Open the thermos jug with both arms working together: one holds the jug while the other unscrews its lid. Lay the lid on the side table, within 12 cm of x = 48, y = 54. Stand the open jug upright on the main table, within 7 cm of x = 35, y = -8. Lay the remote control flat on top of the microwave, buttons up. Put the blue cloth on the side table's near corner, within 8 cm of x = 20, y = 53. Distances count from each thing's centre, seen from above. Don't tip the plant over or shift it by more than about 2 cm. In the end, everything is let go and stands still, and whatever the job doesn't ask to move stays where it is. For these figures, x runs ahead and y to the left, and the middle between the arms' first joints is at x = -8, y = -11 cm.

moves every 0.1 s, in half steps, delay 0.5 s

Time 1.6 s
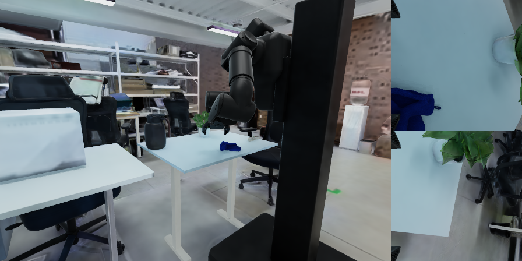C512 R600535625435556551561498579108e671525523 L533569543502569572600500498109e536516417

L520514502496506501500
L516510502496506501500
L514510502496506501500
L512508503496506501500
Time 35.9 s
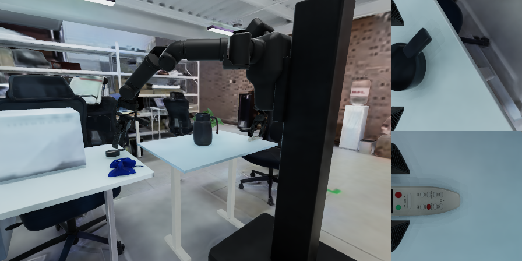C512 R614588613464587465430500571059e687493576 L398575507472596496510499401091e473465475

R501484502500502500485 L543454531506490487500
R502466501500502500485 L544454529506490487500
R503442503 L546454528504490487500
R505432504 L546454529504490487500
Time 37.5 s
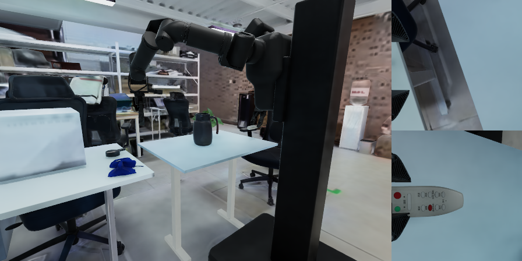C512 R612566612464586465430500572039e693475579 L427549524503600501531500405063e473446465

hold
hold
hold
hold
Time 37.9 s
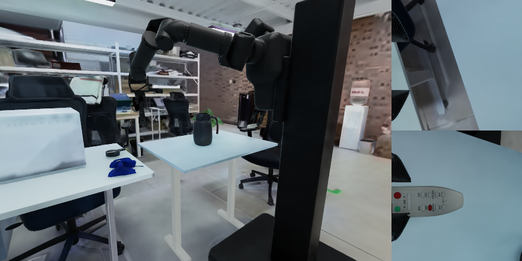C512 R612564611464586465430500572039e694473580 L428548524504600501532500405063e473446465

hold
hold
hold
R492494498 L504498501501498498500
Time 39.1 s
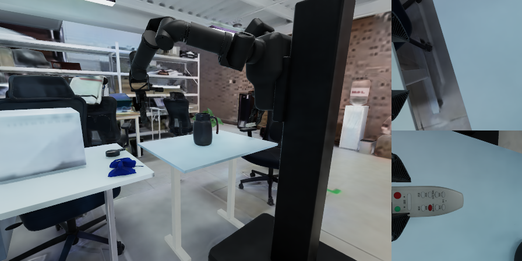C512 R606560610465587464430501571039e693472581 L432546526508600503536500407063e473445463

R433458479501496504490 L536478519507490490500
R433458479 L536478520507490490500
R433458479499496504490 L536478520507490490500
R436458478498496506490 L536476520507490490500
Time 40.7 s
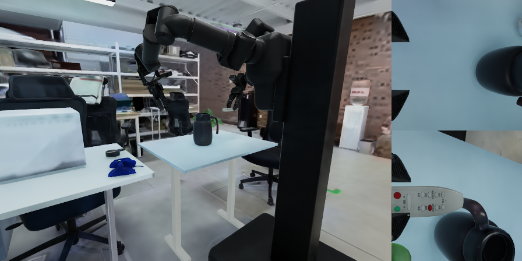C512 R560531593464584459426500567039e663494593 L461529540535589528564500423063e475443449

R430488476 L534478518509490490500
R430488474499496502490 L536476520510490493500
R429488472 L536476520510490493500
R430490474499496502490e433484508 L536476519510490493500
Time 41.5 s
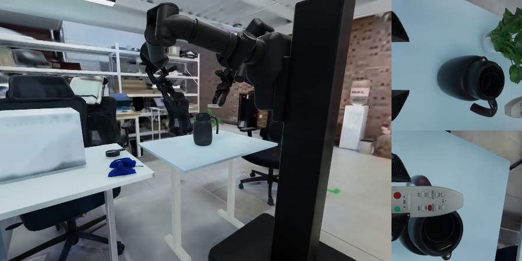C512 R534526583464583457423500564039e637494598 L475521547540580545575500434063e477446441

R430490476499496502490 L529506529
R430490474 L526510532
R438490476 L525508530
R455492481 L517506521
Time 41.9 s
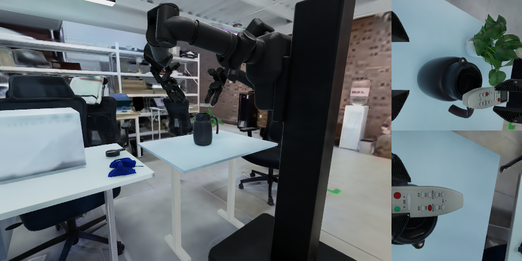C512 R520524578464582455422500563039e624492598 L481517552541574553579500439063e477447439

R465494486500498500490 L514506516
R468496489 L512504516
R470494489e476480497 L510504515
R476494491499498502490e482480499 L509504513
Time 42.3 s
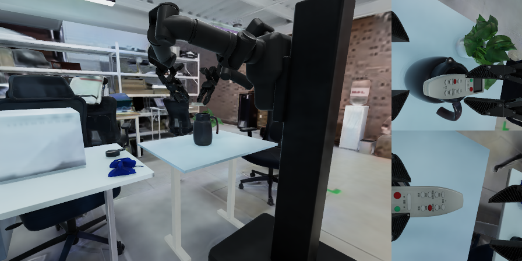C512 R507522573464581454421500561039e612490595 L487518558541574554580500440063e476445443

R481496495 L505504512
R487498494 L504502507
R488498492 L502500507
R488496492 L502500507
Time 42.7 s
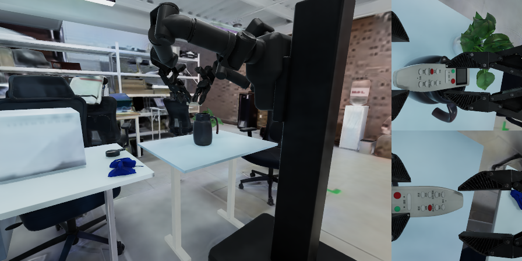C512 R501522571464581453421500561039e606488594 L489519561541574554580500440063e476443446

R486498492 L502500507
R485498494 L502500507
R491498495e493484504 L503500505500500500464
R494498498e498484506 L503500505500500500464
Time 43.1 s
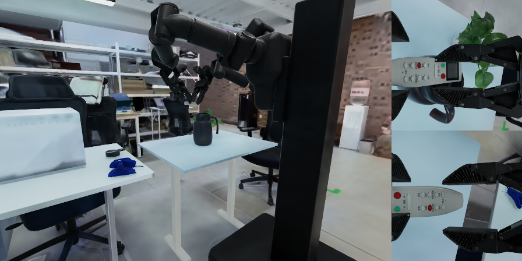C512 R498521570464581453421500561039e604486593 L490519562541574554580500440063e475443448

R499498504 L501500504500500500472
L497502503499500502487
L498502501499500502487
L498502501499500502487
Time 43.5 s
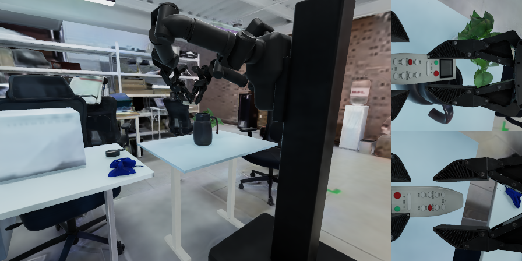C512 R496521569464580453420500561039e602486593 L491520563541574554580500439055e475443449

hold
hold
hold
hold
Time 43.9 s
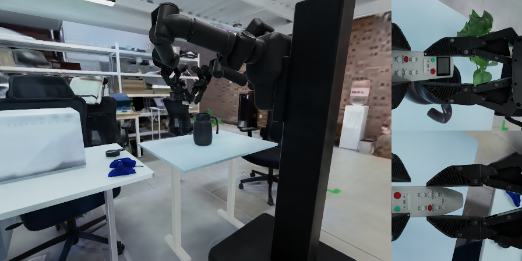C512 R496521570464581453421500561039e602484593 L491519563541574553580500439041e475442450

R501498498500498500529
R501496498500498500529
R501496498500500500524 L498498499
R498498501500500500510 L504494499
R508476515 L498494493501496498490
R517456530 L492496485501492498490
R521444543 L480492469502486499490
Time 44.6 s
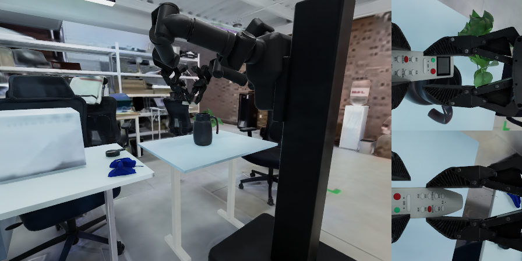C512 R496520569465581453420500560058e602484594 L491520563540575553580501440041e475442450

R522446541e522460525 L470486458502482499490
R520446539e521460522 L459484455503478497490
R522446541 L454486458502478499490
R513468527 L449490461502478499490
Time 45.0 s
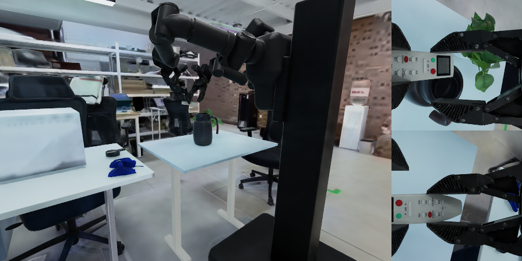C512 R498516570466581452419501559068e603481595 L489520562539575554581500442041e476444446

R502488515 L446490464504478499490
R501502504 L443492465504476499490
R501502504 L445492468502476499490
R499502504 L445490468502478499490
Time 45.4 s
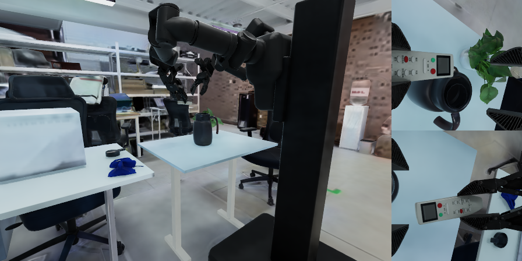C512 R503505577466581452419501559068e606475598 L481518553531574560589500455041e479450435

R500502506e505488505 L441490467504478499490
R501502504e507488506 L439492466504476499490
R500500506 L441492467504476499490
L441490467504476501490
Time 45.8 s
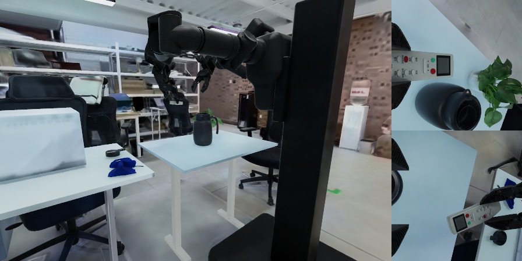C512 R503503578465581452419500559068e607473599 L469518545520573565596500470041e483459426

L439492464502476501490
L439492464502476499490
L439492466504476499490
L439492466504476501490
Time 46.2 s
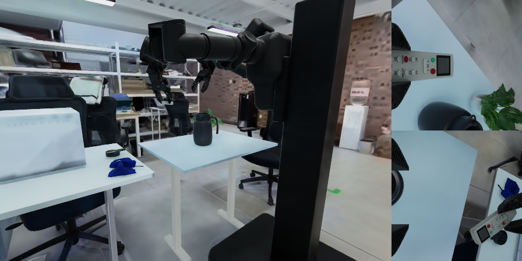C512 R503504579465581453420500560068e607472600 L457517538510572569599500487041e486466421

L439492464502476501490
L441492465502476501490
L441492465504478499490e507522498
L441494465504478499490e506522500
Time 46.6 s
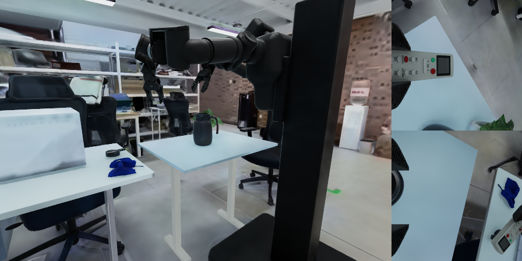C512 R503504578465581453420500560068e607472600 L444517530498572570600500504041e489470418

L441494467502476499490
L443494467502476501490
L443494465504478501490
L443496465504478499490
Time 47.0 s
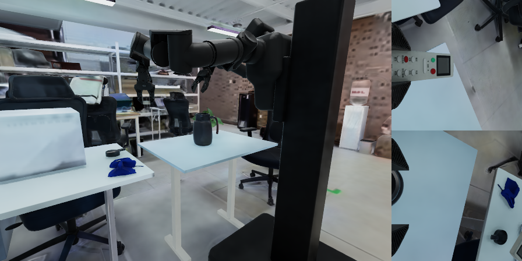C512 R503504578465581453420500560068e607472600 L432516522485571569598500521041e491473417

L439494464502476499490
L441494465502476501490
L443494465502478501490
Re505490504 L443496465504478499490
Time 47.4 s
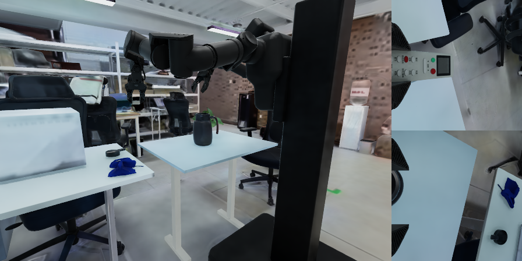C512 R503504578465581453420500560068e607472600 L420516515473570566593501537041e491475417

Re505490504 L441496465502476501490
R501500504 L443494467502476501490
L442492469504478501490
L441494467504478501490
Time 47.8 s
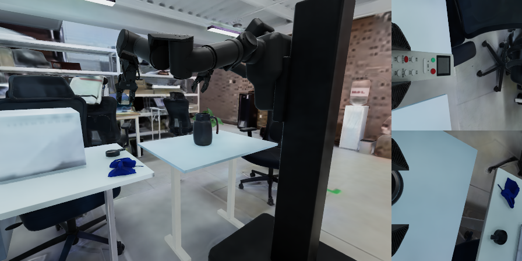C512 R503504578465581453420500560068e607472600 L407515507462569561585500552041e491476418

L441494467502478501490
L441494467502478501490
L441494467502476501490
L441496465502476501490
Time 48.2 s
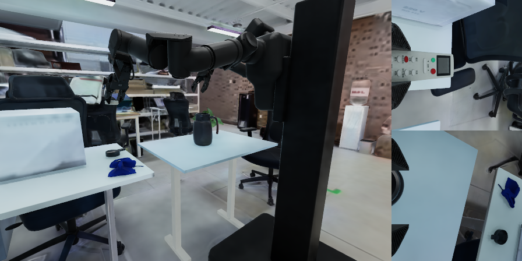C512 R503504579465581453420500560068e607471600 L395515499452569554575500566041e489474419

L439494464501478502490
L439498464501480502490
L439500464502480501490
L441506460500486500490
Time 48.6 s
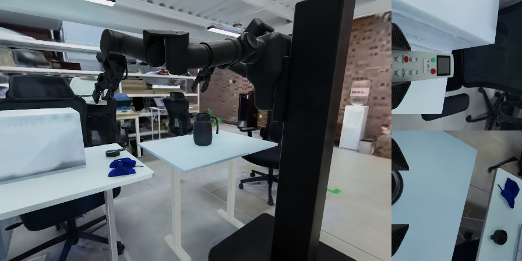C512 R503504578465581453420500560068e607471600 L383515492443568546562500578041e487471421

L440512456498492501490
L446524456496496501490
L453528460494498498490
L466524467494498498490e479478554
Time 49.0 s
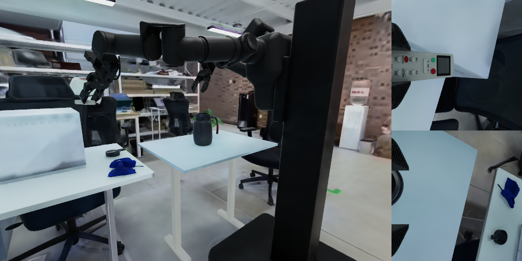C512 R503504578465581453420500560068e608471600 L371514485436567538550498586041e483462425

L472520475
L478522481
L483520485
L486512490
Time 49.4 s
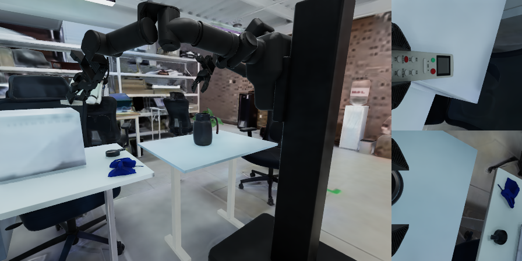C512 R503504578465581453420500560068e608471600 L360516478435566537547498588041e479451433

L487508494
L490506497
L492508498
L494508498
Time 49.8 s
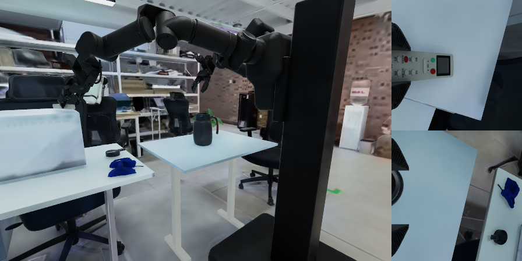C512 R503504578465581453420500560068e608471600 L355519474435567535547500588041e476450441

L494508498
L494506500
L498506499
L502506501
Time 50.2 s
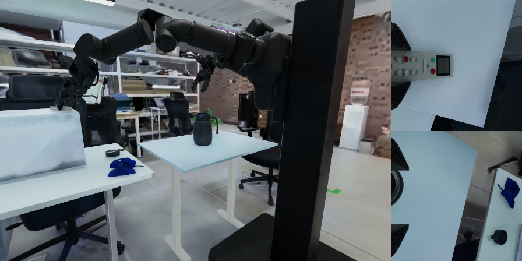C512 R503504578465581453420500560068e608471600 L353521473435567535547500588041e475451445

L502506501
L502506501
L504506499
L504506499
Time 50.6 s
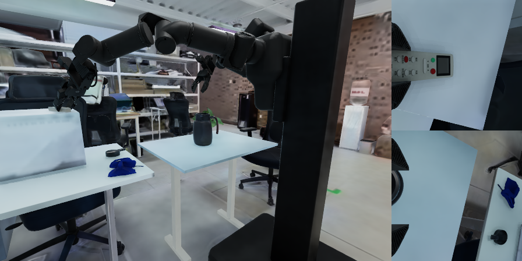C512 R503504578465581453420500560068e608471600 L352521473434567535547500588041e474453447

L504506499
L502504499
L502504499501502498529
L502502499501500498529
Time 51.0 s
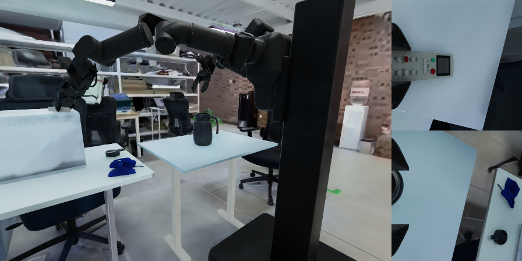C512 R503504578465581453420500560068e608471600 L351521473434566535547500588041e474453447

L500496500500500500524
L499490504501500502509
L514452494
L529412485
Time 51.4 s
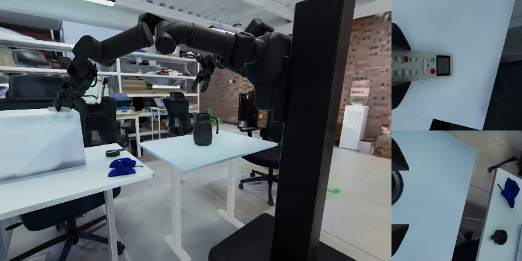C512 R503504578465581453420500560068e608471600 L352522473435567536547499588044e474453447

L531380492508502502500
L532378497508502502500
L516418502507500504500
L501458511507500504500
